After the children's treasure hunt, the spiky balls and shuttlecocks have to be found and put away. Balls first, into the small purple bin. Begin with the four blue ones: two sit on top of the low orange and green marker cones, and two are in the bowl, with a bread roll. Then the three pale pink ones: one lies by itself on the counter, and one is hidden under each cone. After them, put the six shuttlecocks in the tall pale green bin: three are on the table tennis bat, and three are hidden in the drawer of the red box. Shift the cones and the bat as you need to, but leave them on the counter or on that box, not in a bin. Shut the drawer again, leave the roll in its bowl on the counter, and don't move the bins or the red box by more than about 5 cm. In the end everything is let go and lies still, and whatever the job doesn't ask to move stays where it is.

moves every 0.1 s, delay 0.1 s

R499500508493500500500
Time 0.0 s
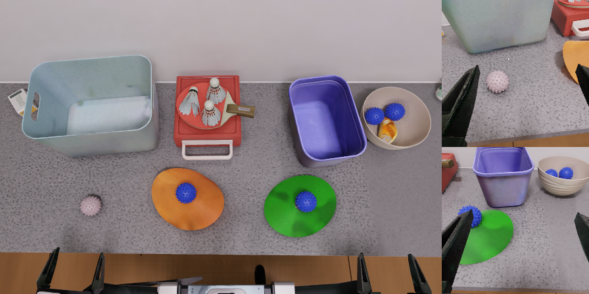C569 R579664257500510599600499500095 L418671259510511599599507490095

R499502515486500499500
R497508533473499499500
R495515546463499499500
R486526553458497497479
R481535557454497495479
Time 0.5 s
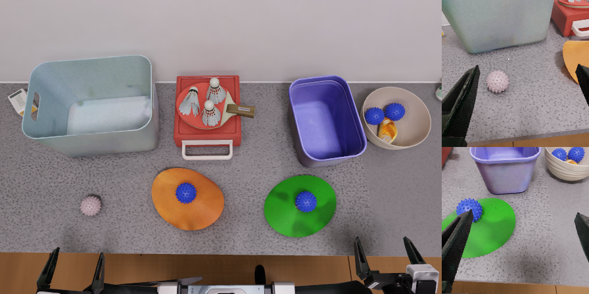C569 R578663267499535594600499502090 L418671259510511599599507490095

R462548551453487493488
R446558546453480491500
R441562534458476491500
R440562523463473492500
R451553513471477494500
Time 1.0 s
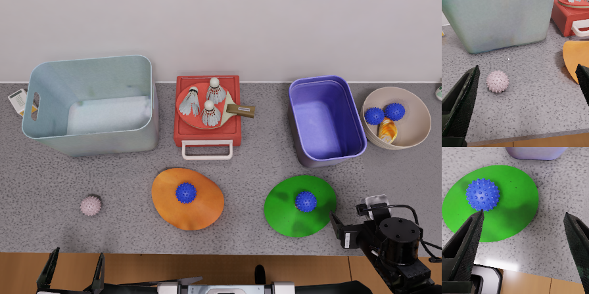C569 R564675283488573567598498521074 L418671259510511599599507490095

R467541505480484495500
R487524500489493496500
R497511498495498498500
R501505499
R501503499
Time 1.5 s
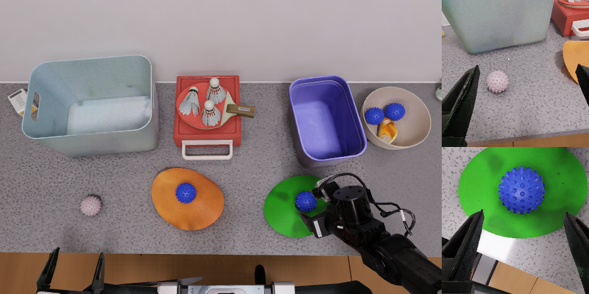C569 R553687285480586546592500539074 L418671259510511599599507490095

R502502499
R502502498
R502501499
hold
R499509504
R496517508
R494527512
R494533513
R496530510
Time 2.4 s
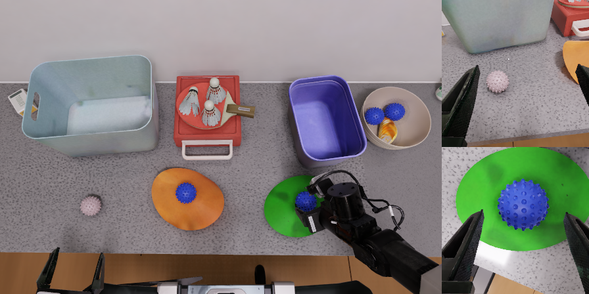C569 R551692290479585548592500539074 L418671259510511599599507490095

R497523507
R499514504499500499460
R499507502499500500460
R500503499499500500470
R501502500500500500476
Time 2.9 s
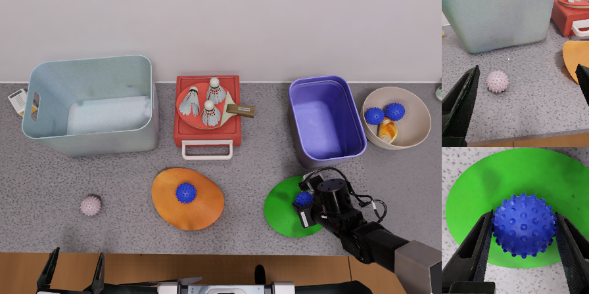C569 R549700292480586547592500540055 L418671259510511599599507490095

R500501500500500500476
R501501499500500500476
R500501499
hold
R500491500
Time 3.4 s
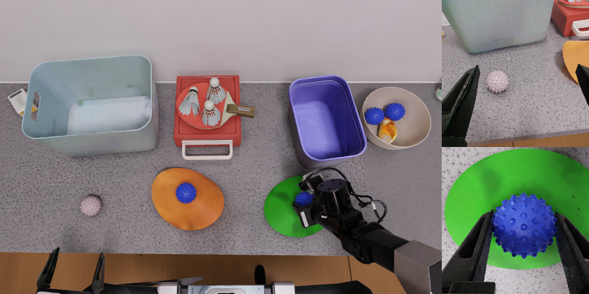C569 R550700292480586547592500540055 L418671259510511599599507490095

R501481501
R503464510498501499490
R505449524499502499490
R508442541500504499490
R513443549497505499490
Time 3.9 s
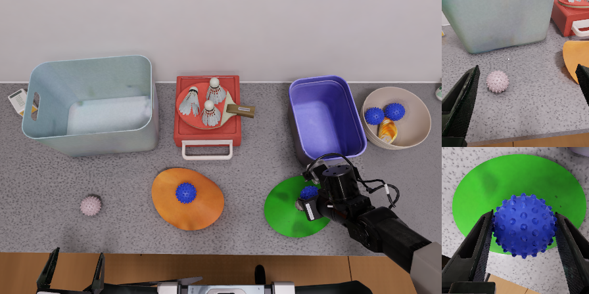C569 R551687296483589541592500539055 L418671259510511599599507490095

R515457554495506498490
R517471555494507497490
R517494555493506496490
R518511555492506496490
R520537550490507495490
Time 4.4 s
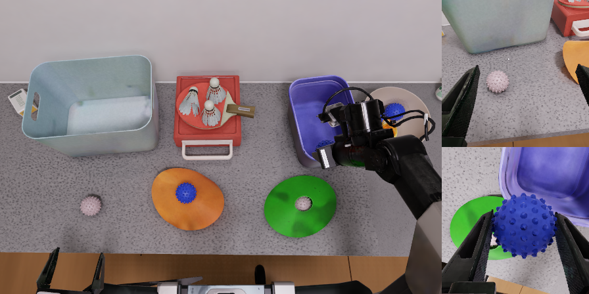C569 R558670319489593536595499531055 L418671259510511599599507490095

R522555546490507495490
R521570533490506494490
R519576524492506493490
R513567515496504494490
R509558507497503494490
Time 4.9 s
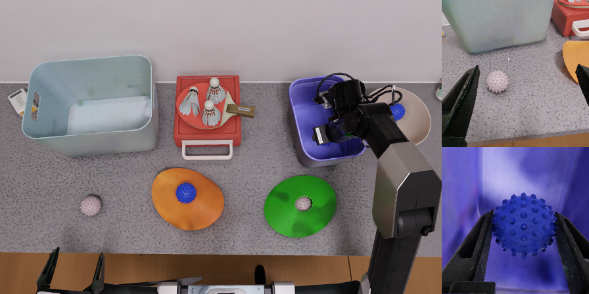C569 R567695336500597526597494523055 L418671259510511599599507490095

R506541503499502495490
R503528502500501497490
R501513501
R500504501
R500499502
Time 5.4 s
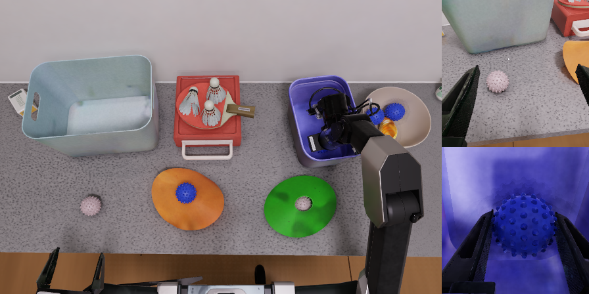C569 R569710337507597524597489520055 L418671259510511599599507490095

R500498503
R499498503
R499497503
R500498502
R500498501
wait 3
R500499500500500500514
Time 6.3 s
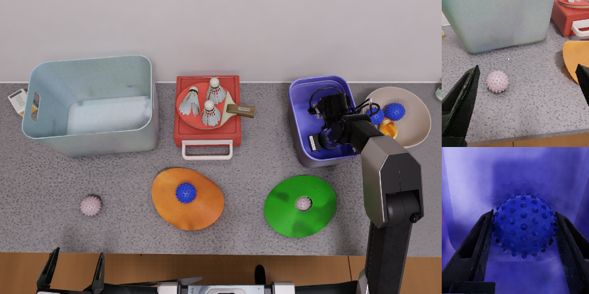C569 R569710338507597524597488520055 L418671259510511599599507490095

R500499500500500500512
R500487500500500500509
R500476499
R496455498500497504500
R493440495499494507500
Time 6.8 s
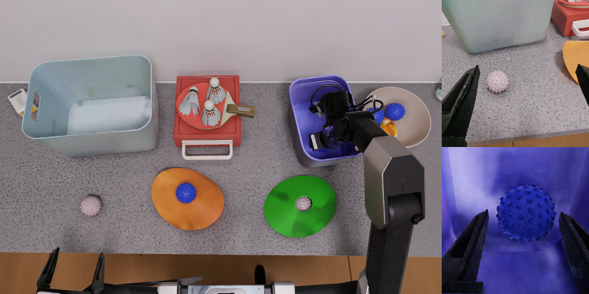C569 R569705337506597522597489521065 L418671259510511599599507490095

R488433491501491510500
R486434487502489511500
R474449480503488509500
R463464478505488507500
R445480471505485505500
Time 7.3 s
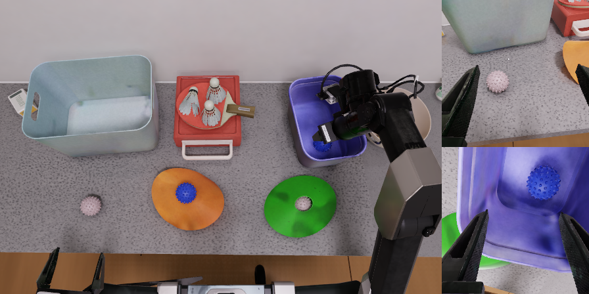C569 R561678331488596523593503536065 L418671259510511599599507490095

R432489467506484504500
R426496464506484504508
R426499463506483504508
R426503463506484503505
R426506463506484503500
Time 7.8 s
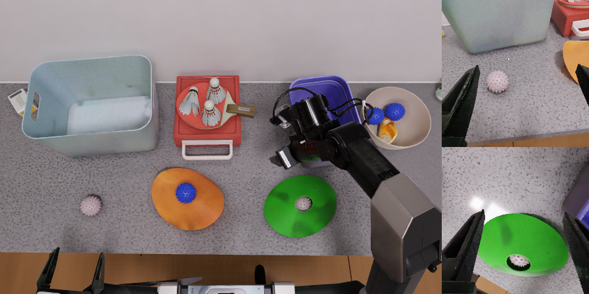C569 R530676317476593528583505556072 L418671259510511599599507490095

R425508462505483503500
R426510462504483503500
R427512463504484503500
R429515463504485502500
R438515467503487501500
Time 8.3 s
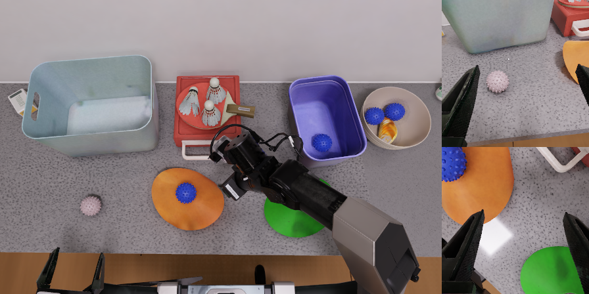C569 R497679302464588530567502574073 L418671259510511599599507490095

R446514471502488501500
R460511480502491501500
R471509485501494500500
R485506492500497500500
R493504496
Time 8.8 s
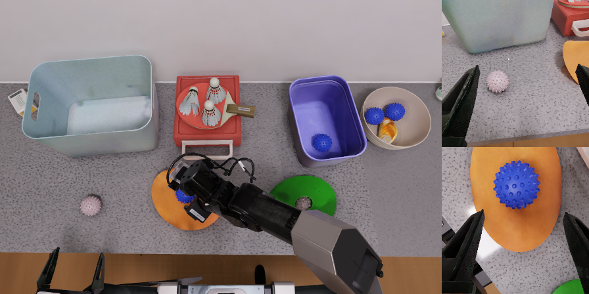C569 R478683293458587528556500583073 L418671259510511599599507490095

R498503499
R499502500
R499502499
hold
hold
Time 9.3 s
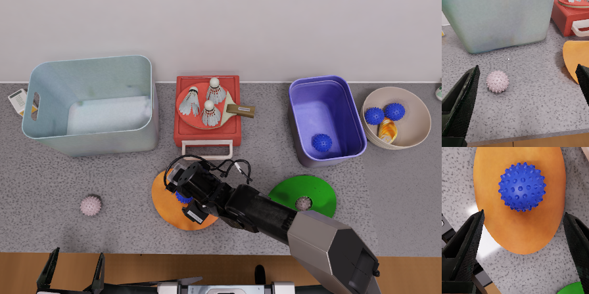C569 R477683292458587528556501583073 L418671259510511599599507490095

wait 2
R495508503
R492516506
R489528509
R487533511
R490530509
R493524507
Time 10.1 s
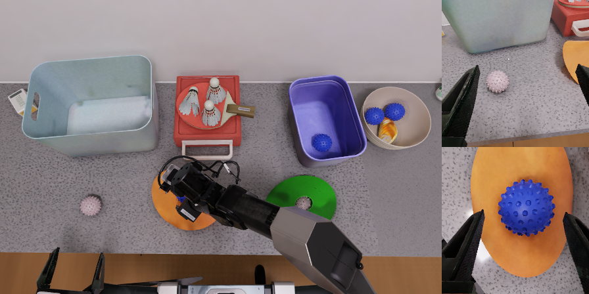C569 R472692295458586528556501583073 L418671259510511599599507490095

R497513505500500499460
R499506504500500499460
R500501503500500500470
R500499502500500500479
R501499502500500500479
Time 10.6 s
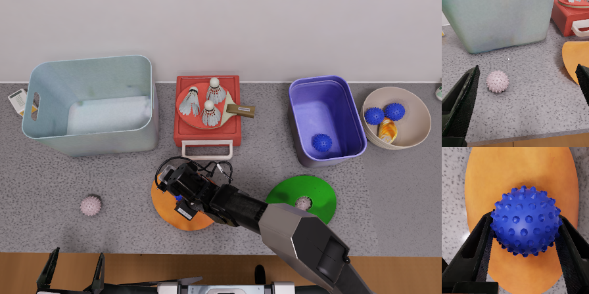C569 R470697296458587528556500583052 L418671259510511599599507490095

R502500502501500500479
hold
hold
hold
hold
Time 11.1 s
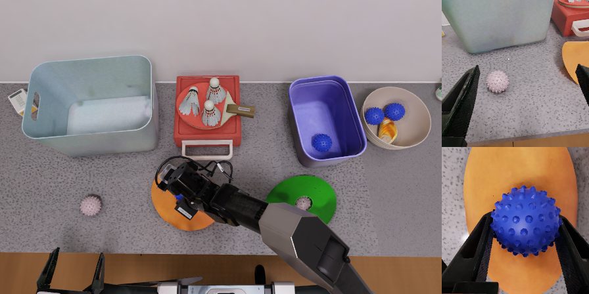C569 R470697296458587528556500583052 L418671259510511599599507490095

R501489501
R501478501
R514467509500502501490
R527461518501505502490
R548464530501509501490
R560468538501510502490
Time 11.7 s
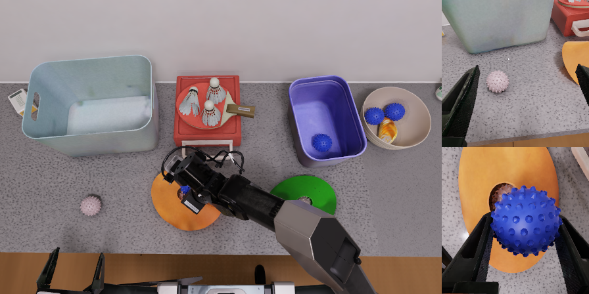C569 R477687300460587529558500581052 L418671259510511599599507490095

R569473542501512502490
R573478542501513501490
R573480542501513501490
R572482541500513501490
R573484542500514501490
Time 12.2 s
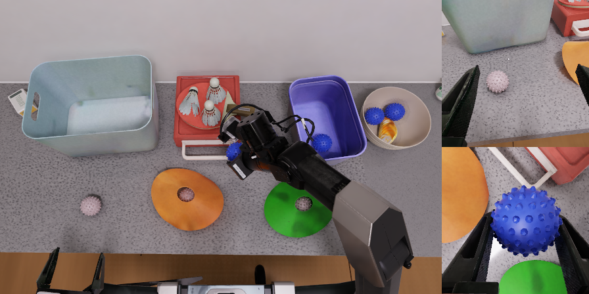C569 R507677318463586535571501571052 L418671259510511599599507490095

R573486542500514500490
R573487544501513501490
R573491543501513501490
R572504544500514500490
R569514544499515500490
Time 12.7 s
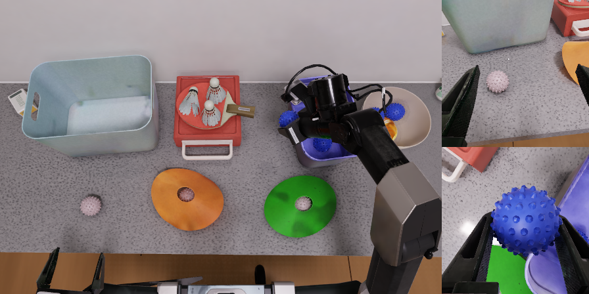C569 R540670337469585543582501557052 L418671259510511599599507490095

R556534541499514499490
R544549538499513499490
R526565532499512500490
R513575528499510500490
R504572520499507500490
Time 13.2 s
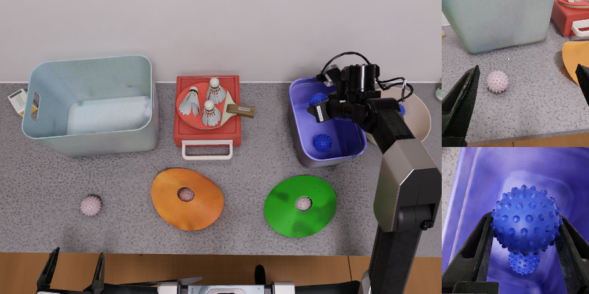C569 R561686356479582553593500537052 L418671259510511599599507490095

R500564515500505500490
R499548509
R498534506500501501490
R498519503
R498510499
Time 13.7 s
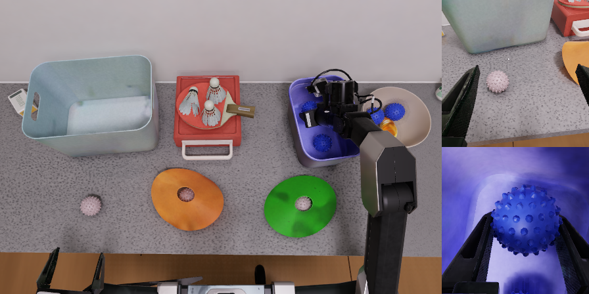C569 R562708363482581555595500531052 L418671259510511599599507490095

R499503499
hold
hold
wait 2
R499500500500500500515
R499500500500500500515
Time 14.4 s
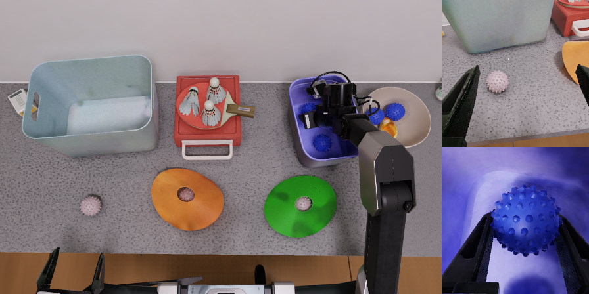C569 R562709363482582555595500531053 L418671259510511599599507490095

R499488498499500500512
R500477496
R503459496499503498500
R506445496499505496500
R511434496501511496500
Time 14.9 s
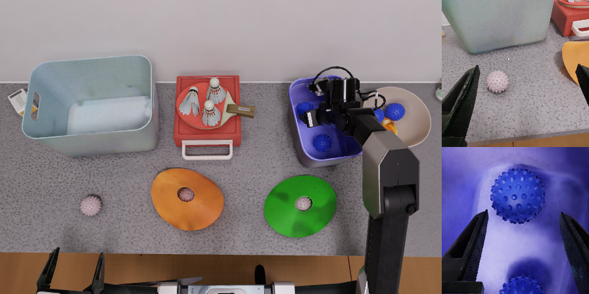C569 R563702360485585551596500529065 L418671259510511599599507490095

R515430495502516497500
R525443495504519500500
R534456496505521502500
R553476494504526505500
R570489496504530508500
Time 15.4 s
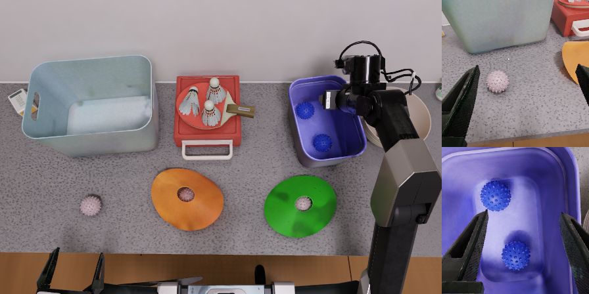C569 R573676358502583556600500498065 L418671259510511599599507490095

R578504495503532508500
R578515495503531508500
R571529494501529505500
R566539493500527503500
R553541494499522502500
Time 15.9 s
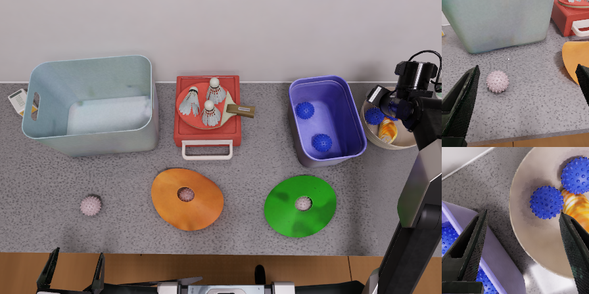C569 R606681357520580557585514449065 L418671259510511599599507490095

R544539493498518502500
R532529495498513502500
R524522496498510501500
R513513498499505500500
R506507499
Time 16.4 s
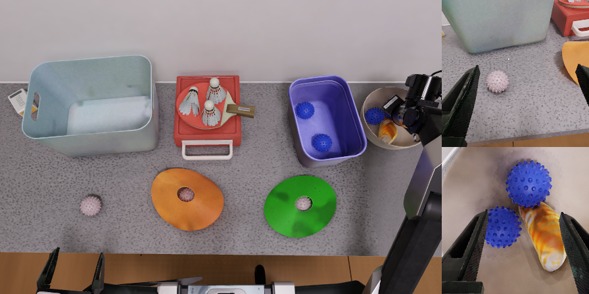C569 R621694355531582549569516430065 L418671259510511599599507490095

R503502500
R502501499
R502501499
R502500499
hold
hold
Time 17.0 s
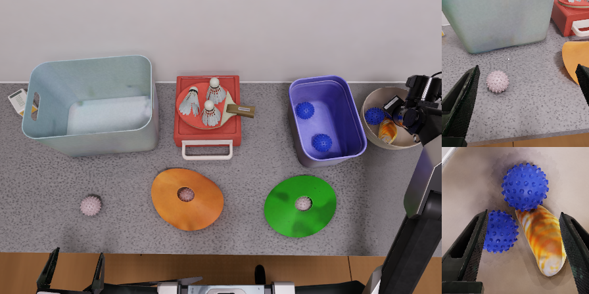C569 R622695355531582549569516429065 L418671259510511599599507490095

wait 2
R504507505
R508514510
R511525514
R513531517
R510529513
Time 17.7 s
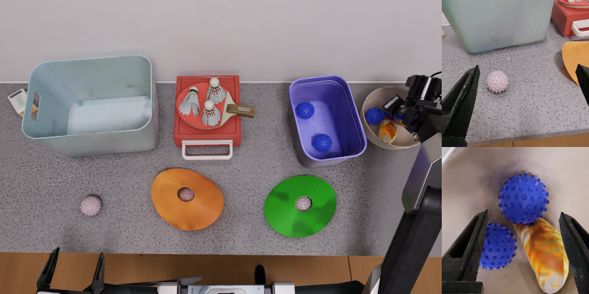C569 R625700359532581549569516429065 L418671259510511599599507490095

R507525509
R503515505498501501464
R501508502499500501464
R500504500499500500476
R500502500499500500477
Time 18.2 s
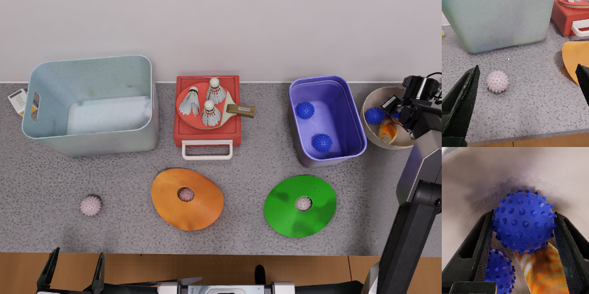C569 R628706362532582548568515428054 L418671259510511599599507490095

R500501501500500500477
R499503500
R499503499
hold
hold
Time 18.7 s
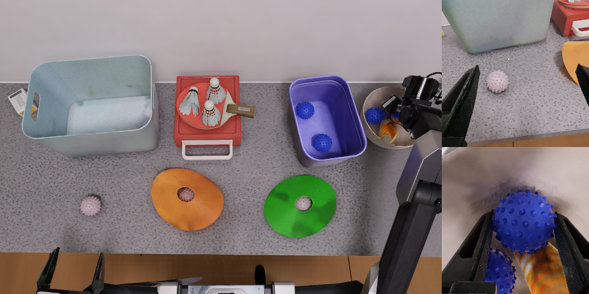C569 R628706363532581548568515429054 L418671259510511599599507490095

hold
R499490499
R497480498
R490464495500499500490
R483449496502498500490
R466438495504494499490
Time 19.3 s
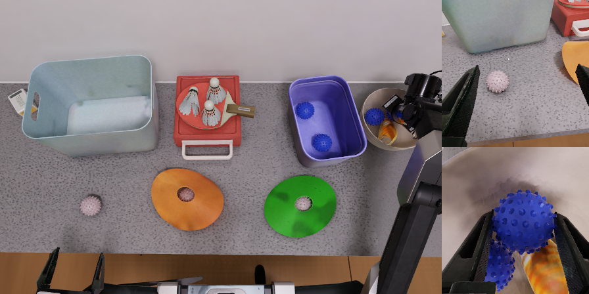C569 R627701360531584545568513428054 L418671259510511599599507490095

R450437495504491499490
R437440492503489500490
R433446490503488500490
R430453491503488500490
R427460490503488500490
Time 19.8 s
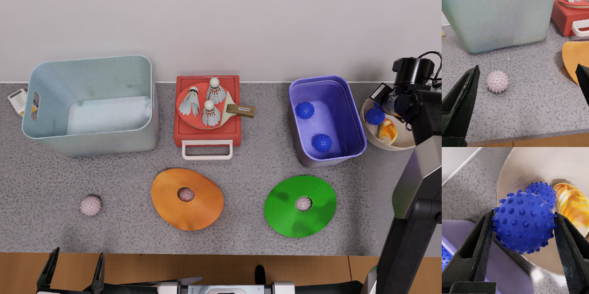C569 R603679356524583550578514438054 L418671259510511599599507490095

R429480491500488501490
R433498492498488502490
R446522494496489502490
R457539495495490502490
R472557496495490501490
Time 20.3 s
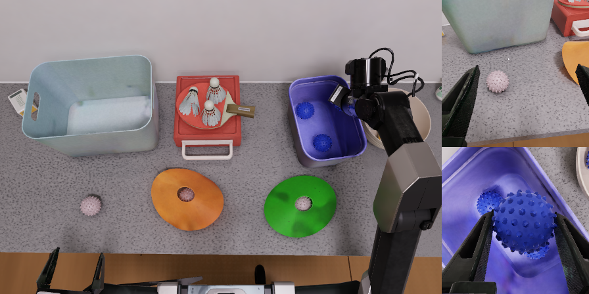C569 R575678354514584552587515453054 L418671259510511599599507490095

R483565499496489501490
R491561498497491500490
R496554498498493499490
R498539499499495499490
R498527499500497500490
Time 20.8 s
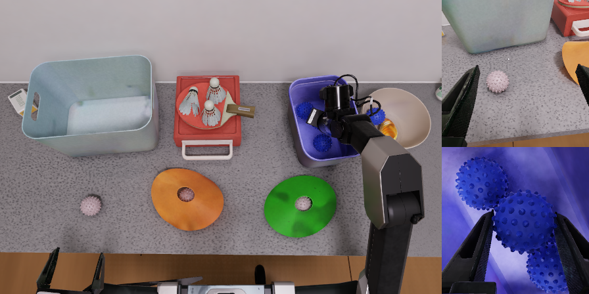C569 R568705353506587550593513466054 L418671259510511599599507490095

R499512500
R500504500
hold
R499498501
R499498501
R499498501
R499498501
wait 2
R500499500500500499514
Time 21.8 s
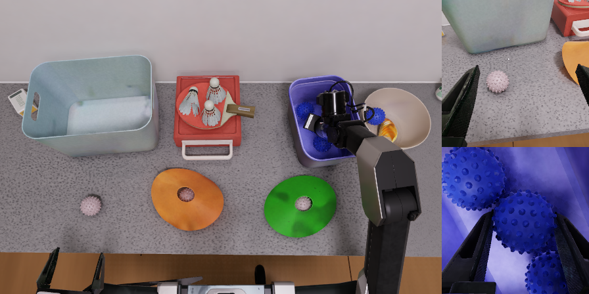C569 R568710353505586550594513468054 L418671259510511599599507490095

R500499500500500499513
R500486499500500500509
R501474497
R500450496500499500500
R499433496500497499500
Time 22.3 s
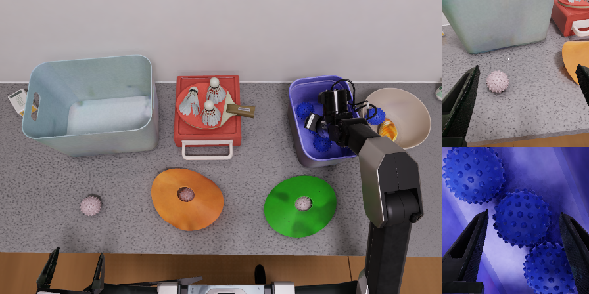C569 R568705352505588547594512468065 L418671259510511599599507490095

R505425499502494498500
R512428499503491497500
R531448500503489497500
R548464502504488498500
R570486504505488500500
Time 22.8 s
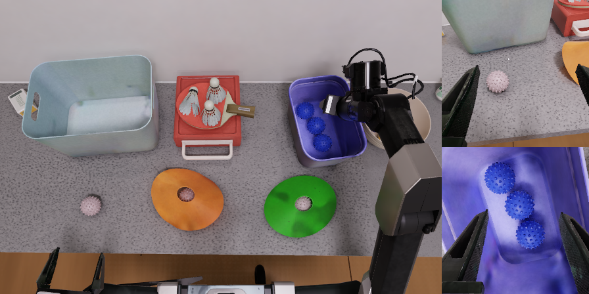C569 R572676351499586550599509487065 L418671259510511599599507490095

R582502504504487501500
R585521503504488499500
R580539501503488497500
R561549498502489496500
R546553497500491495500
